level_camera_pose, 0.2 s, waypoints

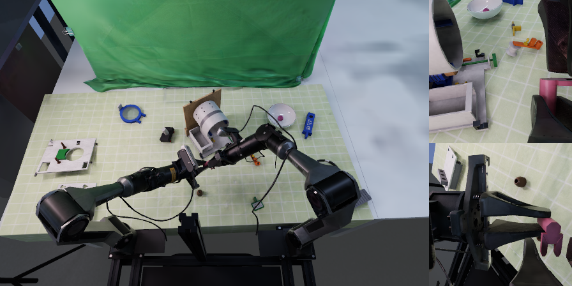R 5 785 361, -73 68 -10, 60 70 39, 34. L -34 812 365, 75 50 43, 42 14 -90, 13. Camera 934, 0 87 49, 100 0 0
R501696340427568490560570539034 L491703341575550543542514410013

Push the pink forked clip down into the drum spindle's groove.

R500699340428569491561569539034 L491703341575550543543513411001
